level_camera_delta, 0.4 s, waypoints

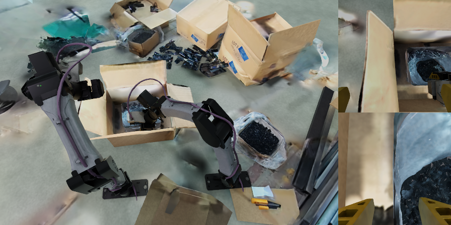R -145 809 415, -53 85 -1, -16 -9 98, 45. L -313 520 410, -4 79 61, 99 -7 15, 94. Camera 872, -1 85 52, 100 1 0

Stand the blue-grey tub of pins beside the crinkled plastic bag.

R502502500500502501499 L500500500501500501500
